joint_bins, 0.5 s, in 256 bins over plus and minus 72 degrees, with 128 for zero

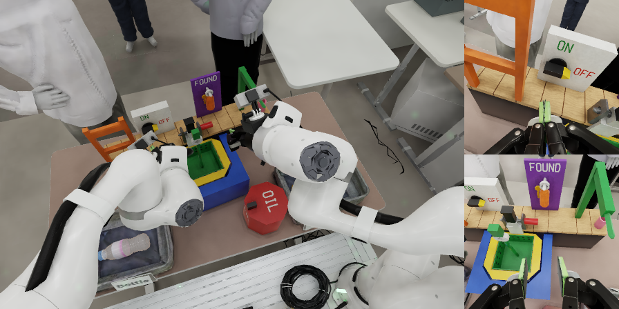R joints 35 -29 3 -134 -33 146 48, 469 -104 366, 74 16 -66, 21 -98 1, 42. L joints -37 -11 0 -132 81 137 -123, 553 149 247, 85 22 -48, 38 -89 27, 0. Camera 53 45 988, 48 -15 -86, -29 -96 0

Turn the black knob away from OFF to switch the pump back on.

137 106 110 121 141 116 97 122 129 141 127 137 134 128 119 1
